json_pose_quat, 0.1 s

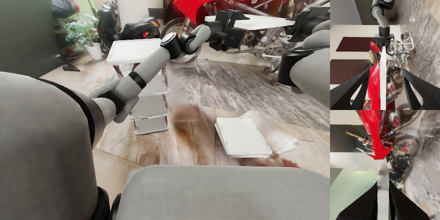R 662 -444 660, 99 12 0, 0 0 -100, 16. L 534 -196 655, 24 -97 0, -1 0 -100, 60. Base. Camera 64 58 738, 70 2 -71, 2 -100 -1
{"right": {"position": [0.662, -0.444, 0.660], "rotation": [0.527, -0.530, 0.470, -0.469], "gripper": 0.016}, "left": {"position": [0.534, -0.196, 0.655], "rotation": [0.081, -0.087, 0.703, -0.701], "gripper": 0.060}, "base": [0.000, 0.000, 0.000]}

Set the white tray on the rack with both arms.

{"right": {"position": [0.662, -0.445, 0.660], "gripper": 0.000}, "left": {"rotation": [0.081, -0.088, 0.703, -0.701]}, "base": [-0.004, 0.009, 0.016]}
